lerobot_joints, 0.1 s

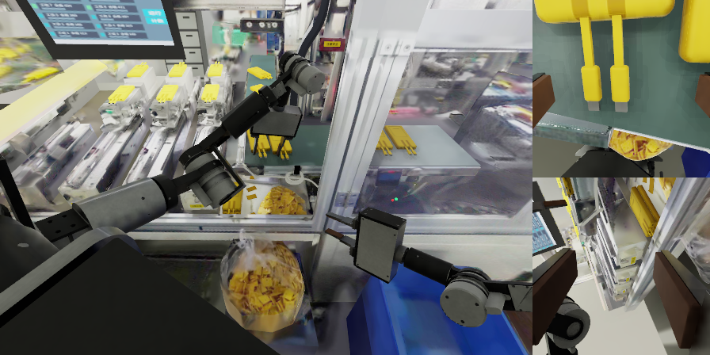R joints 4 99 -40 -89 -47 28 -105, 552 97 207, 22 93 -29, -28 -23 -93, 41. L joints 14 96 -60 -50 -23 128 -66, 702 385 230, -5 19 -98, 64 -75 -18, 74. Torso joints 479. Base. Head 32 42. Camera 120 29 729, 63 39 -67, 53 -85 1
{"right_j1.pos": 4.3, "right_j2.pos": 98.8, "right_j3.pos": -40.2, "right_j4.pos": -88.6, "right_j5.pos": -47.2, "right_j6.pos": 27.6, "right_j7.pos": -104.9, "right_grip.pos": 56, "left_j1.pos": 13.6, "left_j2.pos": 96.2, "left_j3.pos": -59.6, "left_j4.pos": -49.9, "left_j5.pos": -22.8, "left_j6.pos": 127.9, "left_j7.pos": -66.0, "left_grip.pos": 99, "t1.pos": 479.0, "forward.pos": 0.0, "left.pos": 0.0, "turn_left.pos": 0.0, "pan.pos": 31.9, "tilt.pos": 41.9}

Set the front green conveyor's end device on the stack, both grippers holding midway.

{"right_j1.pos": 4.3, "right_j2.pos": 98.8, "right_j3.pos": -40.2, "right_j4.pos": -88.6, "right_j5.pos": -47.2, "right_j6.pos": 27.6, "right_j7.pos": -104.9, "right_grip.pos": 55, "left_j1.pos": 12.1, "left_j2.pos": 97.0, "left_j3.pos": -59.1, "left_j4.pos": -45.8, "left_j5.pos": -23.0, "left_j6.pos": 125.5, "left_j7.pos": -65.3, "left_grip.pos": 100, "t1.pos": 479.0, "forward.pos": 0.0, "left.pos": 0.0, "turn_left.pos": 0.0, "pan.pos": 31.8, "tilt.pos": 41.8}
